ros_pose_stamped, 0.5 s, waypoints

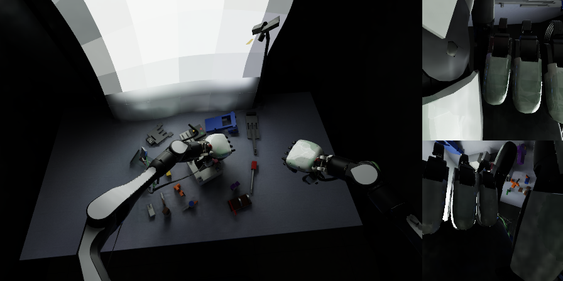R 354 -314 195, -40 39 -83, -81 -57 13, 25, tips 51 99 65, 57 53 70, 21 75 0, 32 74 -16, 44 72 -32. L 486 -51 60, -44 -20 -88, 42 -91 0, 19, tips 37 -95 66, 39 -54 73, 15 -76 5, 30 -74 -7, 46 -73 -20. Camera 135 9 953, 45 -5 -89, -11 -99 0
right_pose: {position: {x: 0.3540, y: -0.3144, z: 0.1945}, orientation: {x: -0.841, y: 0.456, z: 0.281, w: 0.078}}
right_gripper: {position: 0.0250}
right_thumb: {thumb_x: 0.0515, thumb_y: 0.0993, thumb_z: 0.0646}
right_index: {index_x: 0.0568, index_y: 0.0526, index_z: 0.0703}
right_middle: {middle_x: 0.0209, middle_y: 0.0752, middle_z: 0.0001}
right_ring: {ring_x: 0.0320, ring_y: 0.0740, ring_z: -0.0158}
right_little: {little_x: 0.0439, little_y: 0.0723, little_z: -0.0323}
left_pose: {position: {x: 0.4859, y: -0.0514, z: 0.0598}, orientation: {x: 0.946, y: 0.208, z: -0.244, w: 0.052}}
left_gripper: {position: 0.0194}
left_thumb: {thumb_x: 0.0374, thumb_y: -0.0947, thumb_z: 0.0663}
left_index: {index_x: 0.0389, index_y: -0.0540, index_z: 0.0726}
left_middle: {middle_x: 0.0155, middle_y: -0.0756, middle_z: 0.0048}
left_ring: {ring_x: 0.0305, ring_y: -0.0744, ring_z: -0.0071}
left_little: {little_x: 0.0458, little_y: -0.0729, little_z: -0.0197}

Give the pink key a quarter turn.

right_pose: {position: {x: 0.3540, y: -0.3144, z: 0.1945}, orientation: {x: -0.842, y: 0.453, z: 0.281, w: 0.082}}
right_gripper: {position: 0.0294}
right_thumb: {thumb_x: 0.0515, thumb_y: 0.0980, thumb_z: 0.0643}
right_index: {index_x: 0.0566, index_y: 0.0538, index_z: 0.0698}
left_pose: {position: {x: 0.4840, y: -0.0508, z: 0.0571}, orientation: {x: 0.945, y: 0.211, z: -0.246, w: 0.056}}
left_gripper: {position: 0.0000}
left_thumb: {thumb_x: 0.0374, thumb_y: -0.0909, thumb_z: 0.0653}
left_index: {index_x: 0.0387, index_y: -0.0557, index_z: 0.0719}
